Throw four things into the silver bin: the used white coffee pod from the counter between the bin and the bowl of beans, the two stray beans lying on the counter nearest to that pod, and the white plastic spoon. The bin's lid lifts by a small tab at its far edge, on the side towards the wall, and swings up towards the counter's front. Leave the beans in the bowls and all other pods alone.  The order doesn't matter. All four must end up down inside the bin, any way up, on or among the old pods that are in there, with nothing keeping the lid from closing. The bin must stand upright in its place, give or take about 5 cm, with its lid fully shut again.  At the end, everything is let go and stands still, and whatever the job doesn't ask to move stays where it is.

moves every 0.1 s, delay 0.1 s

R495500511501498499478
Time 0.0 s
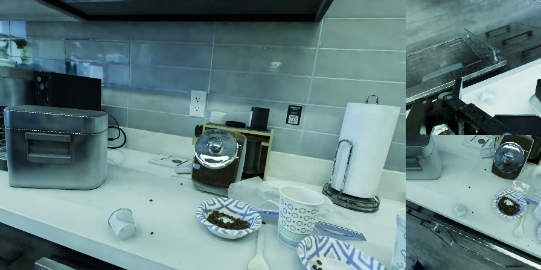C510 R453504286482596521419473552088e380444187

R489500522501496498478
R479499544502493496481
R471499561503491495491
R466500575503490495500
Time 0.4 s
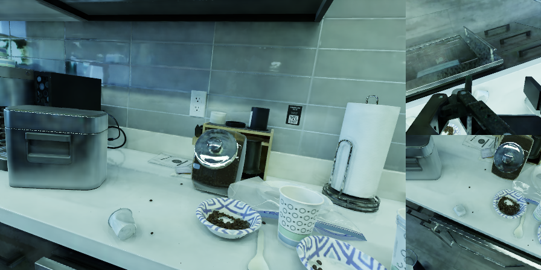C510 R448503294484596522415475546066e383443188

R463500581503489495500
R463500584503489495500
R464498585503489495500
R465497587503489495500
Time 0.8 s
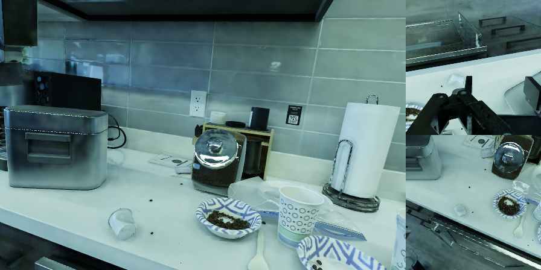C510 R436504316488596524408480534066e389438194

R464496588503488495500
R464496590503488496500
R463496591503488496500
R463497592503488496500
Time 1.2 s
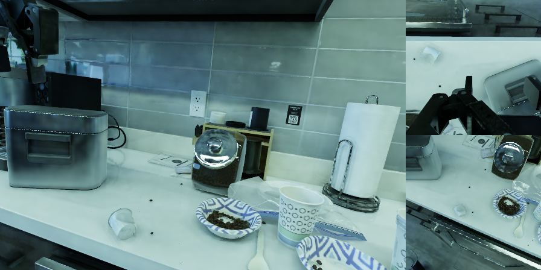C510 R425503340492596527403486521066e396431208

R463497593503488496500
R463497593503489496500
R463497593503489495500
R466497590503489494500
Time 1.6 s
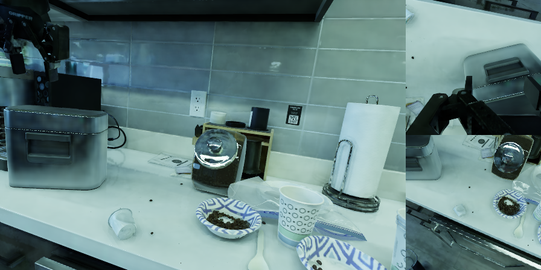C510 R413502364493595530401490507066e400427226

R467498588503489494500
R471498581503490495500
R474497575503491495500
R479497565503493496500
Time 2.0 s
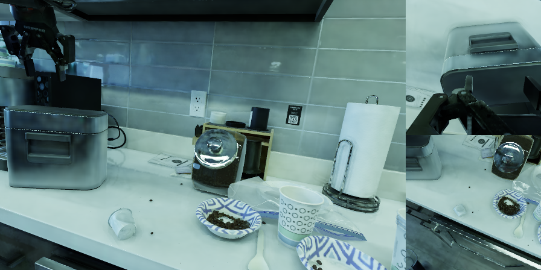C510 R403503385495595532400496495066e404427244

R481496557503494497500
R485496546502496498500
R489496538502497498500
R494496527
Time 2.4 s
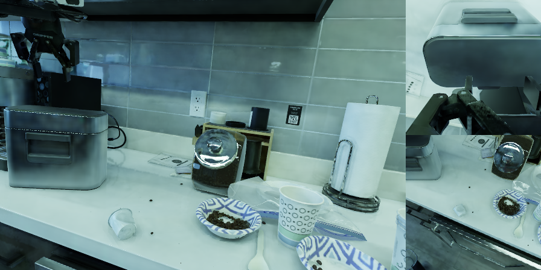C510 R398503397495594533401499489066e406430255

R497496518
R499496511
R499496508
R499497506
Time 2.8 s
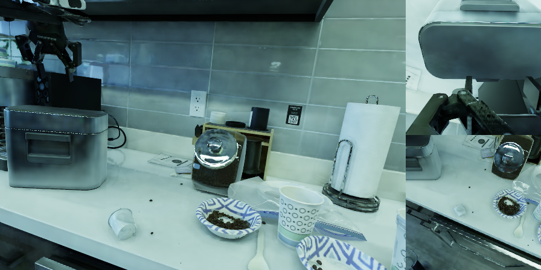C510 R398502400495594534401499488066e406431259

R499498505
R499499503
hold
hold
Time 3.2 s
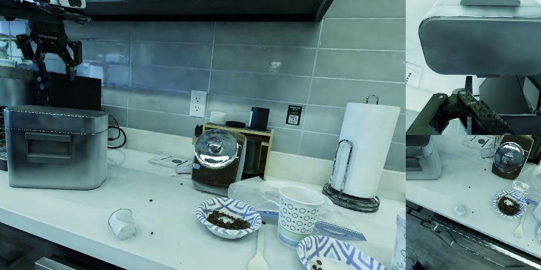C510 R397502402496594535401500488066e406431260

hold
hold
hold
hold
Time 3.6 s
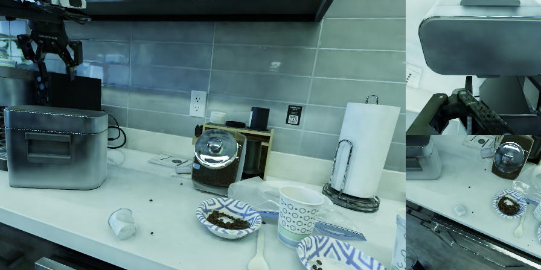C510 R398502402496594534401500488066e407432262

R499505510
R497509522
R494516542
R491522558
R490531567
R490537570
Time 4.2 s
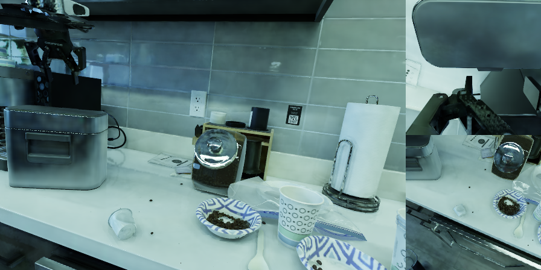C510 R396506413497594534401501488066e408437272

R493544556
R496548540500499501500
R499543522
R500534511
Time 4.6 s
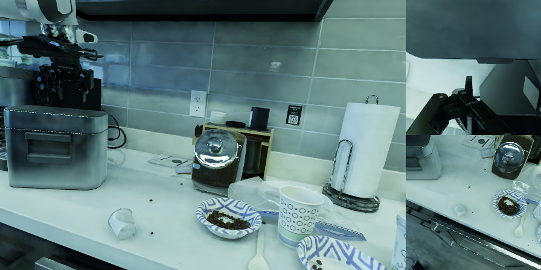C510 R394522425496595531401499488066e409446285

R501521502
R502512496503500499500
R503507492503500499500
R503505489
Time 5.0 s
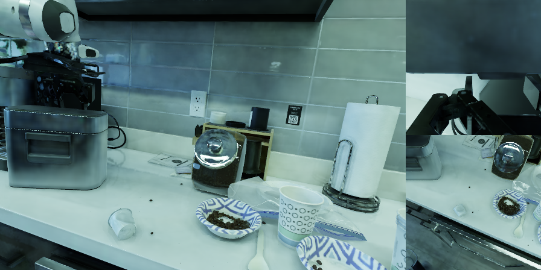C510 R394528426495595531401499488066e409448288

R504502490
R504499490
R504496492
R504496493
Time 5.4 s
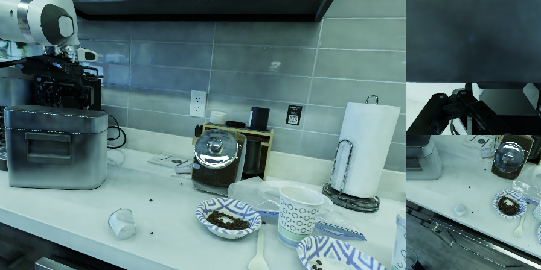C510 R393530425495595532401499488066e409448287

R504496493
R504496493
R503498493
R501500493
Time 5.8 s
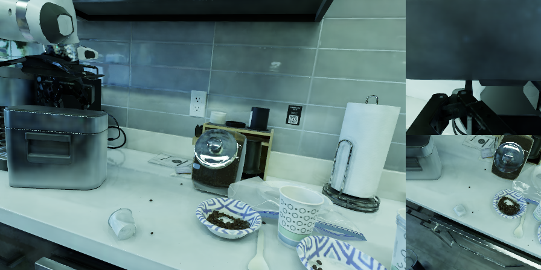C510 R395528425496594534401500488066e409447286

R500502495
R499503497
R498503498
R499504498
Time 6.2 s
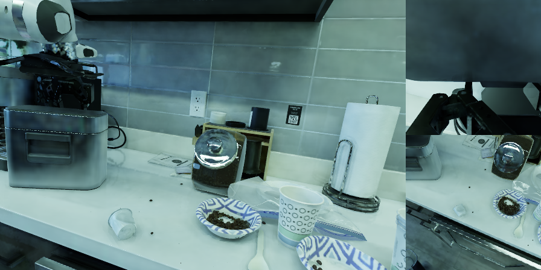C510 R395528424496594535401501488066e409445285

R498504498
R498504498
R498504498
R499503498
R499503498
R499503499
R499503499
R500502499
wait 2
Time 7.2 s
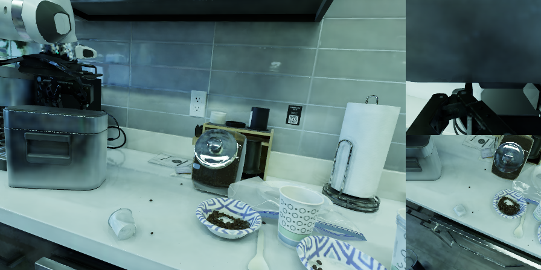C510 R394528423496594534401500488066e409445284

hold
hold
hold
hold
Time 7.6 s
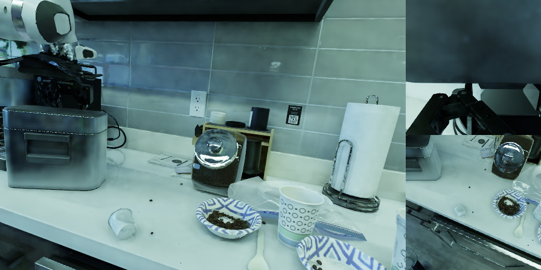C510 R394529423496594534401500488066e409445284

hold
R501500501500499500480
R501500500500499500480
R501500500500499500483
R501499501500499500493
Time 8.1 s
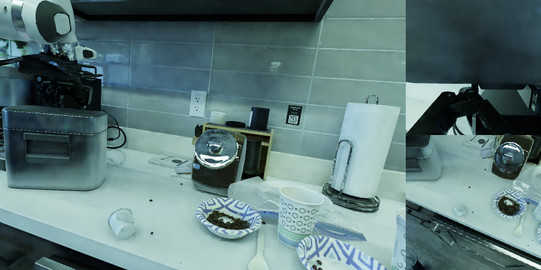C510 R394529423496594533401500488049e409445284

R501490501
R501480500
R501469498
R501459497
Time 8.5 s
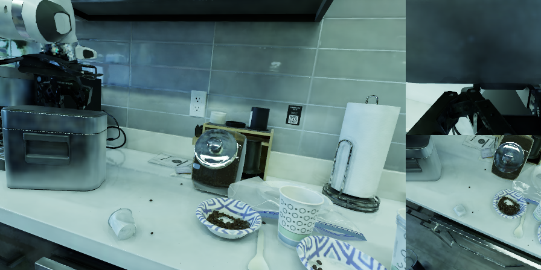C510 R394528422496595532401500487049e409445284

R502451493
R503447489
R503449483
R504452478
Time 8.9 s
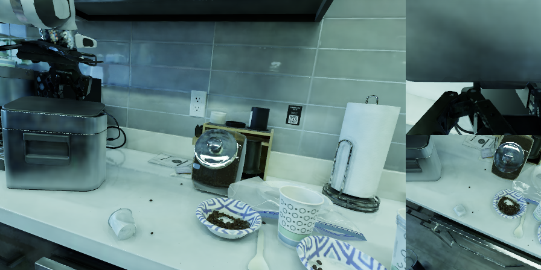C510 R395518420495595532401500487048e408442281

R505457474
R505462470
R505469470
R505474470
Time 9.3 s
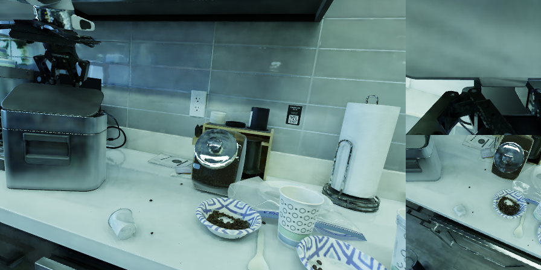C510 R395509414495595532401499487047e408438274

R504482476
R504489483
R503493488
R502496491
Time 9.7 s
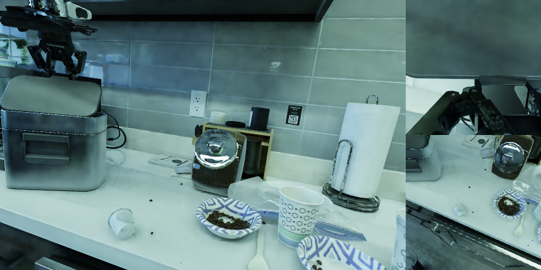C510 R396505410495594533401499487046e407435270

R502497493
R502498494
R502498494
R502498496
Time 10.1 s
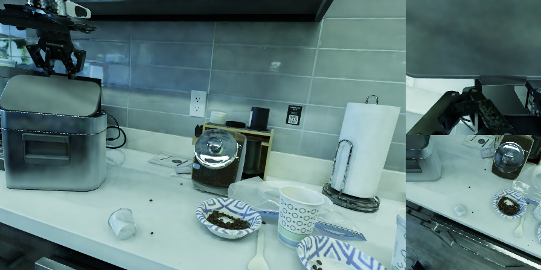C510 R396505409495594533401499487046e407435268

R501499498
hold
R501501502
R500502503
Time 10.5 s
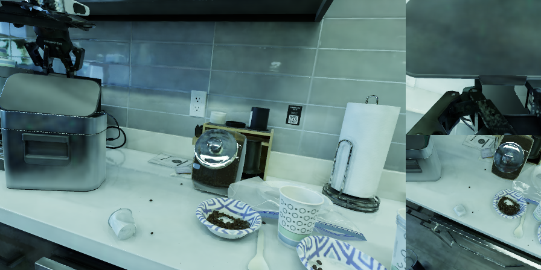C510 R396504408495594533401500487046e407434267

R500502503
R500502503
R501502502
R501502502
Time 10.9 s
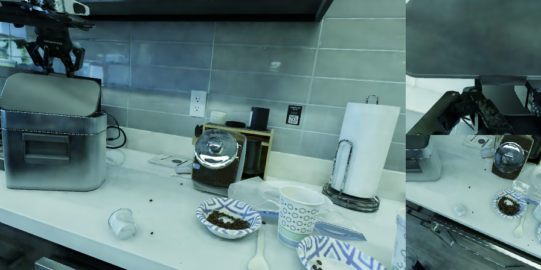C510 R396504408495594534401500487046e407434267

R501502502
R501502502
R502499493500500500522
R503495484500500500522
R504492472500500500519
R504482464502500500509
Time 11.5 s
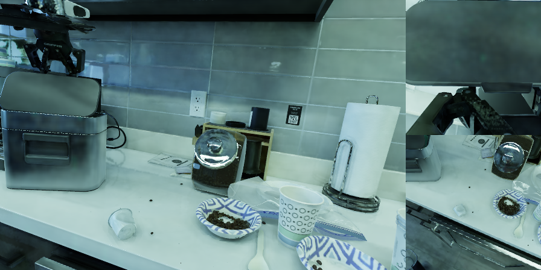C510 R397507405496595531401500487067e407433264

R504478457503500500500
R506478453504500500500
R515482458503499501500
R524486465502499502500
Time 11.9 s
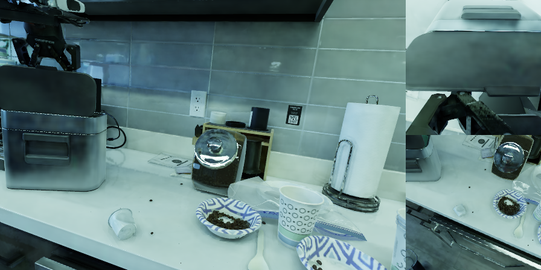C510 R400505393496595530401500488068e406430256

R540487485500499505500
R552487502498499507500
R561487515496498507500
R564487524494496506500
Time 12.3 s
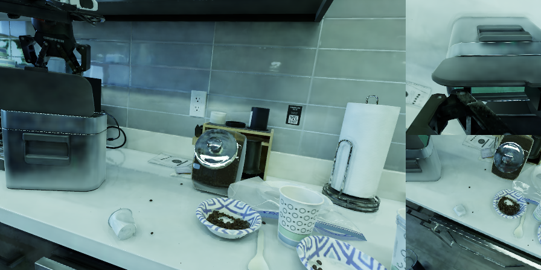C510 R415505387492596528401495488068e408429252

R569491531491493502500
R574494536489491500500
R576504530490487497500
R578512522491484495500
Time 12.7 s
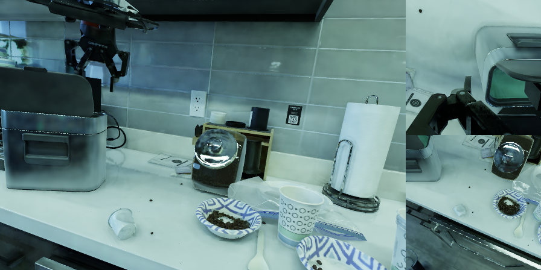C510 R437507390489598517402492482068e414432262

R564525499494482494500
R549532479497481495500
R532536460500481496500
R522537448503481496500
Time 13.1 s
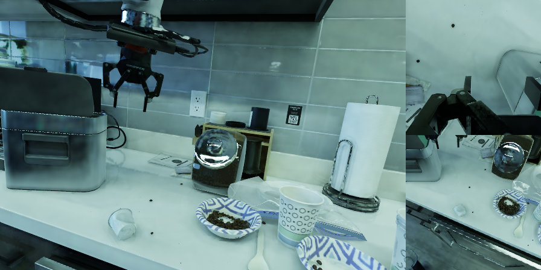C510 R455521385489599508406492466068e420436268

R515538440505481496500
R512537434506482496500
R509536438506483497500
R508537443507485497500
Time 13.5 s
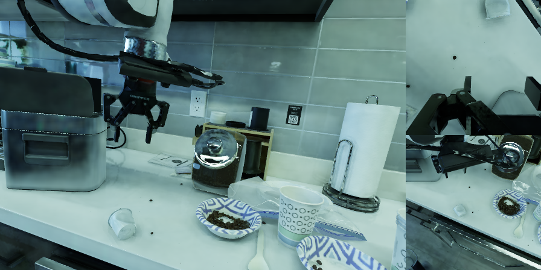C510 R461538366490599506414494449068e420433261

R505537458507487498500
R504537471506490498500
R502532487506492498500
R502528498506494498500
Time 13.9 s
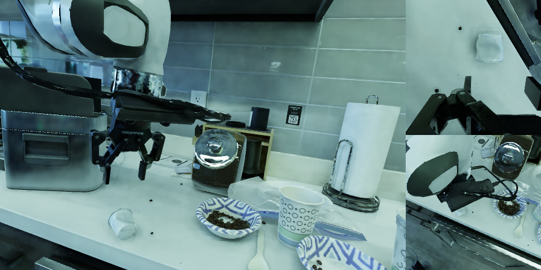C510 R462554352490599506421496439068e419431257

R502519508505496498500
R504514513505497498500
R505505516504498499500
R505498518504499499500
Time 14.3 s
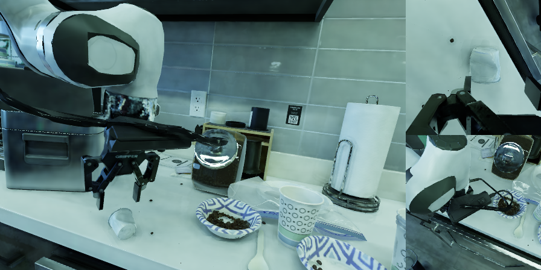C510 R461562349490599507423497436068e420432258

R504492518504500499500
R505490519505500499500
R505489519505500499500
R505489518504500499500
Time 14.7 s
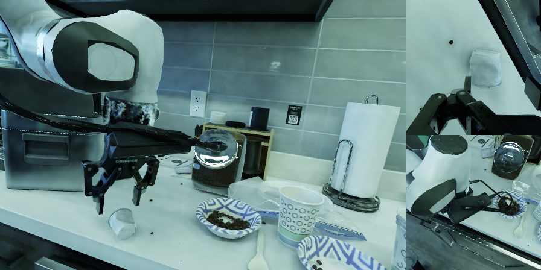C510 R462563350490599508423497436068e420432259

R503490515503500499500
R502493512
R500496508
R499499504
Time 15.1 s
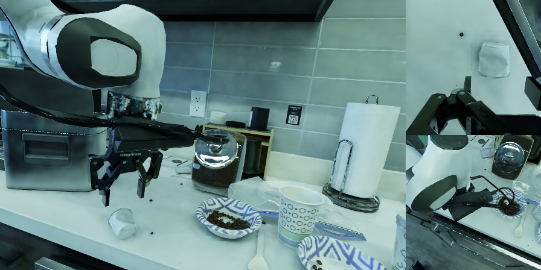C510 R463560353491599511423500436068e420432259

hold
R500502499
R501502499
R501502499
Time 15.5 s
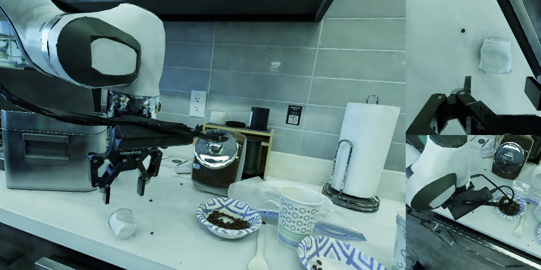C510 R462560354491599511423500436068e420432259

hold
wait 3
R502508495500498500500
R504516489500497500500
R505528488500497500500
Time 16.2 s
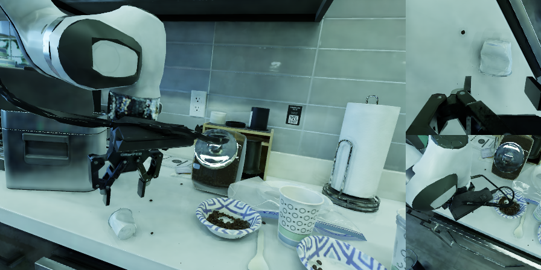C510 R463561353491599510423499436068e421433260

R504536489
R502535492
R500531495
R499522497
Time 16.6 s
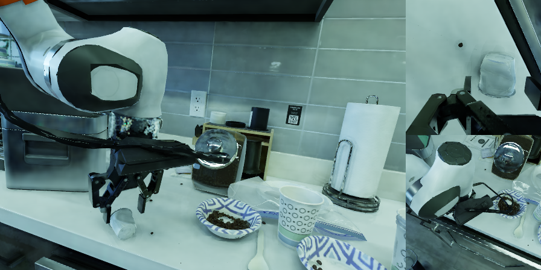C510 R464571351491599509424499435068e423435264

R499515498
R498508498
R498503499
R498500499
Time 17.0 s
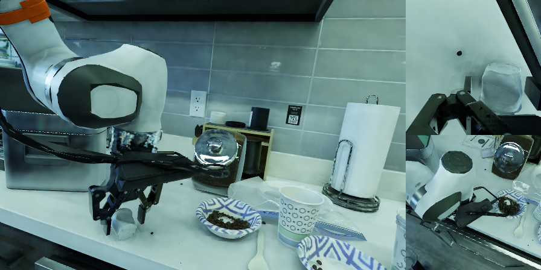C510 R464575351491599509424499435068e424436266

R498500499
R498500499
R498500499
R498500498
R498500497
R499500497
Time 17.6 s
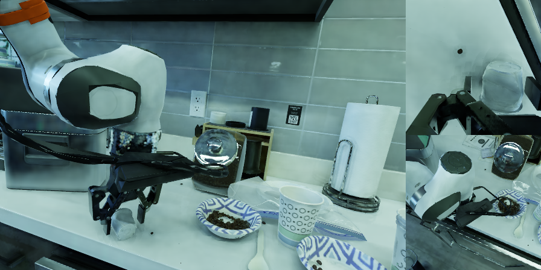C510 R464575351491599510425500434068e424436266

R500499497
R500498498
R500498498
R500497499
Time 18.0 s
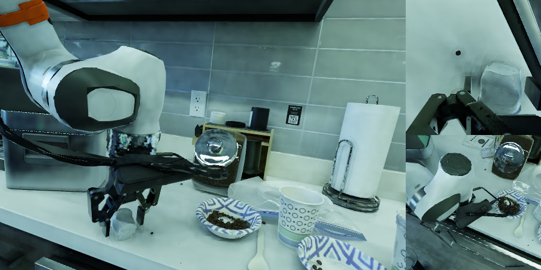C510 R464575351491599510425500434068e425436266

R499497499
R499497499
R499498499
hold
hold
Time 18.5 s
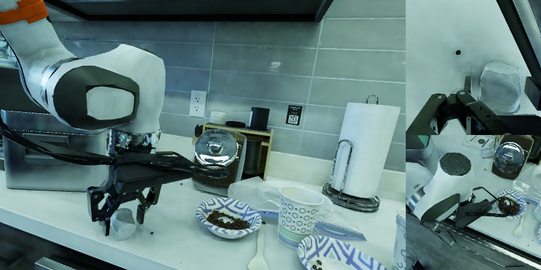C510 R464575351491599510425500434068e424436266

hold
hold
hold
R500500500500500500460
R500500500500500500460
